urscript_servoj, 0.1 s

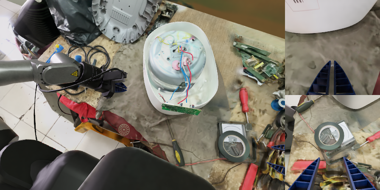R joints 49 -126 -13 -75 8 -72 -36, 309 -416 133, 5 57 -82, 100 -9 0, 54. L joints -50 90 -69 -114 -68 -27 -41, 362 194 32, 27 -58 -77, -91 -42 0, 7. Camera 134 4 769, 30 13 -95, 39 -92 0
servoj([0.8558, -2.2048, -0.2289, -1.3078, 0.1426, -1.2622, -0.6323]) # right
rq_move(120) # right
servoj([-0.8663, 1.5724, -1.2099, -1.9850, -1.1944, -0.4723, -0.7157]) # left
rq_move(236) # left

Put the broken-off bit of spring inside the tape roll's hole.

rq_move(117) # right
servoj([-0.8678, 1.5759, -1.2073, -1.9915, -1.2003, -0.4669, -0.7205]) # left
rq_move(255) # left
